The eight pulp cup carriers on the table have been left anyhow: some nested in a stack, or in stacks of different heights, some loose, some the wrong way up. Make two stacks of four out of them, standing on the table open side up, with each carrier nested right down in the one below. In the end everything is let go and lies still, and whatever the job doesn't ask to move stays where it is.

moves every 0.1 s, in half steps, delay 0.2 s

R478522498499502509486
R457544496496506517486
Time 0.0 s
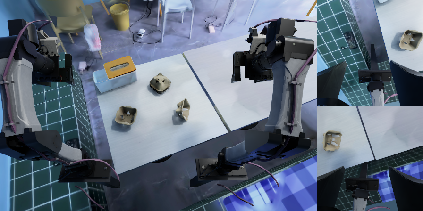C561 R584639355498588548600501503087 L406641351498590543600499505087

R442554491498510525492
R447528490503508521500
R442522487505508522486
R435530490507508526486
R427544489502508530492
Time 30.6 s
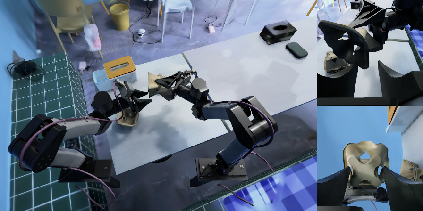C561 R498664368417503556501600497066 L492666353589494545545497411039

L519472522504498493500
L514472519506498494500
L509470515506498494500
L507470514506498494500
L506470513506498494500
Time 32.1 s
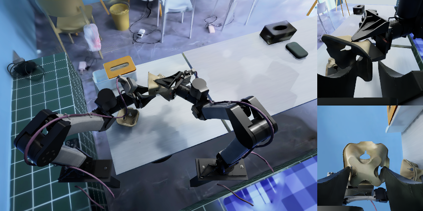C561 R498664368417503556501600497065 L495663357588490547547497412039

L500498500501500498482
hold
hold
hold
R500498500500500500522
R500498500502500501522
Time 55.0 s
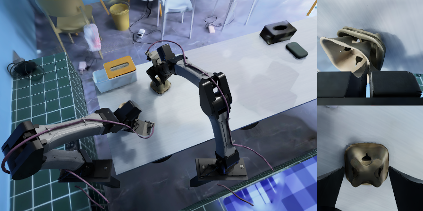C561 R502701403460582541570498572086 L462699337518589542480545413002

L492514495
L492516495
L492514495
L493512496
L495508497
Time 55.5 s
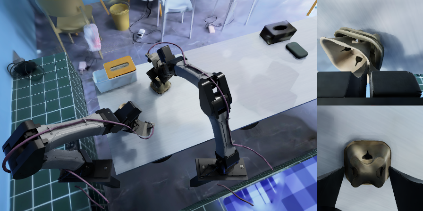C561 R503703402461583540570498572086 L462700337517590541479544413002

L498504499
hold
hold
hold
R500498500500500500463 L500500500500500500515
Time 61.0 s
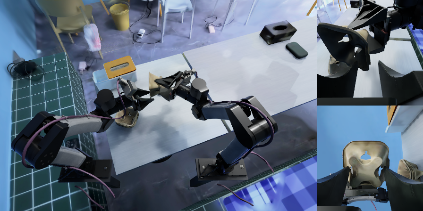C561 R498664368417503556501600497068 L494667355589496545545499411040

L512476510
L511472509503498495500
L511474509503498495500
L511474509503498495500
L507480507
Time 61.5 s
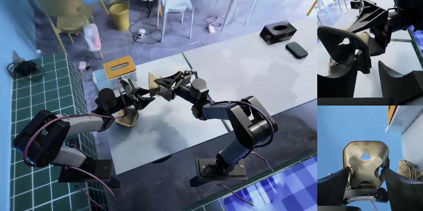C561 R498664368417503556501600497068 L495666356589495545545499411040

L504490505
L502496501
hold
hold
hold
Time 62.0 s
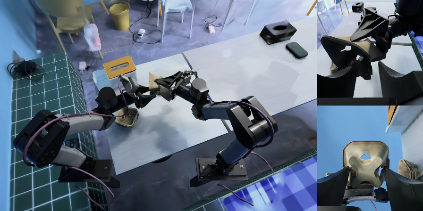C561 R498664368417503556501600497068 L496663357589493546546499411040

hold
L500498500500500500460
L500498500500500500460
L500498500500500500481
hold
hold
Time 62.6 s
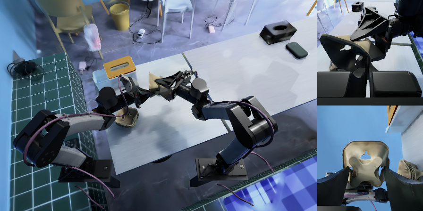C561 R498664368418503557501600497067 L496663357589493546546498411002

hold
R499500502500500500520
R499500502500500500520
R499500502500500500516
hold
hold
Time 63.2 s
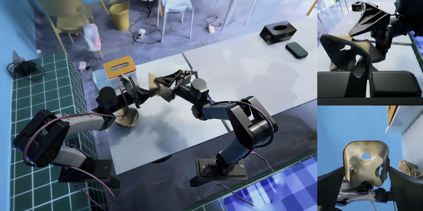C561 R498664368418503557501600497086 L496664357589494546546498411002

hold
R525500502 L480500494501500506499
R550500503 L459504490502502511499
R556506509506494487500 L465510477507504523499
R549512517512488474500 L479524465506506535499
R523512520520480465500 L498534458508508543499
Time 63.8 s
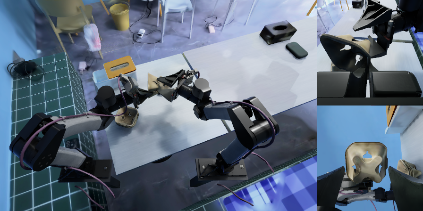C561 R503665369418504557502600497086 L493664356589498547547499411002

R504496524531474463500 L507522464517508544499
R493490526536472462500 L510508473522506543499
R492498531536474459500 L507506478521504545499
R493508536536476459500 L506510483521502545499
R496518540534476458500 L505512484521502545499
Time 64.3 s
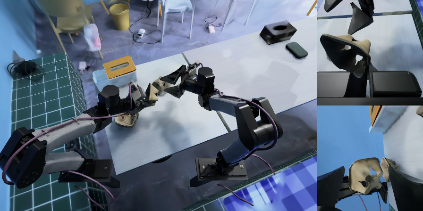C561 R506669373416522549525597501086 L492673346588528539538510408002

R496524543532476457500 L504514486519500545499
R495524544532476457500 L504516486519500545499
R494520546534476458500 L505518489518500547499
R494522546534478458500 L503530488514498549499
R497526550532480457500 L503536488513498551499
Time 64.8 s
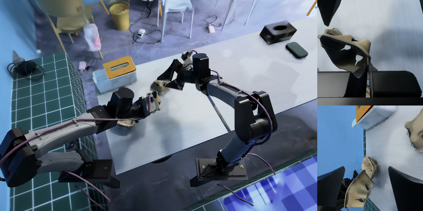C561 R506672379418541539551583521086 L495677338576554537524529407002

R492530550532478454500 L503534488512498548499
R489532550532478454500 L503532488512498548499
R491532551532478454500 L502532485512496548499
R494534551530480453500 L504534486512496548499
R495536552528480452500 L504534486512496548499
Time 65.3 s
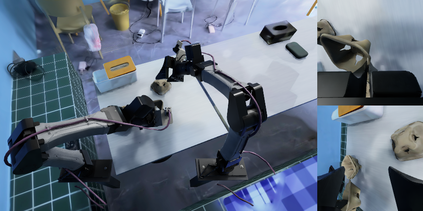C561 R505675386426558535568562540086 L496684331554576536508538408002

R495538552527480453500 L502534485512496548499
R495538552527480453500 L504532483510498547499
R497540550526482452500 L505532482510496547499
R497540550526482452500 L507532481510494544499
R498544551524482451500 L505524492509494527499
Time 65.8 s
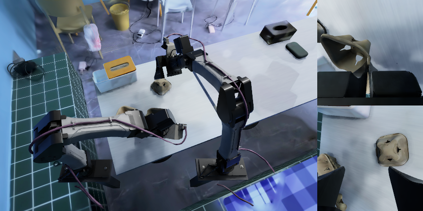C561 R504679393440572535575535557086 L498690324526589538488542410002

R499546549524482451500 L502516501507492512499
R502540537518488464500 L495506508507490504499
R504540527513492473500 L496506507503492502499
R506540520507494481500 L495510504502494504499
R503542518505496484500 L496512502502494504499
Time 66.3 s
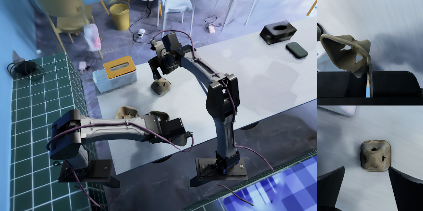C561 R503684399453580539573510567086 L499692323517590541483543411002

R498544515501496487500 L496510502501494503499
R494542513501498487500 L497506501
R494540513502498489500
R494536513502498489500
R494534513501498491500
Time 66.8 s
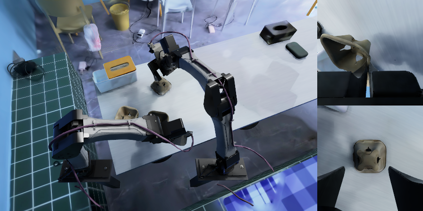C561 R504688400459582540572503569086 L498693323514590542485544411002

R496534510500498493500
R495528508
R493522507
R494522506
R494522506
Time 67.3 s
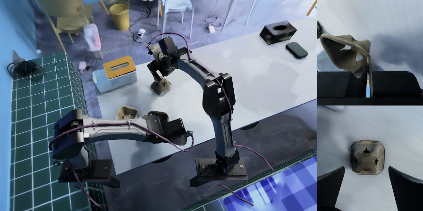C561 R504690401460582541571500570086 L498693323514590542486544411002

R494522506
R495518504
R496510502
R496500502
R498496503
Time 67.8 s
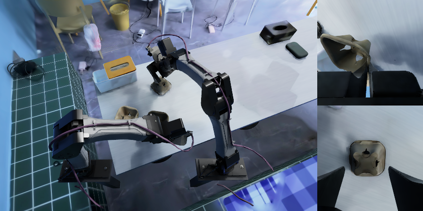C561 R503693402462584540571499570086 L498693323514590542486544411002

hold
hold
hold
hold
R501522498497502501500 L500524500
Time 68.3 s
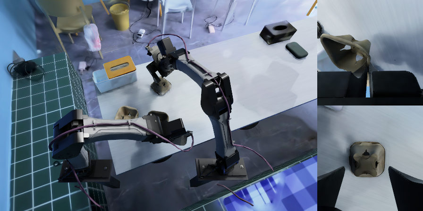C561 R503693402462583540571499570086 L498693323514590542486544411002

R502536497496504500500 L500542500502502501499
R505550492493504500500 L496554500
R510550485489504498500 L482550495501502510499
R511550483488504497500 L480546494501502510499
R510544485489506498500 L485540498501502506499
R510542488489506498500 L482540498501500506499
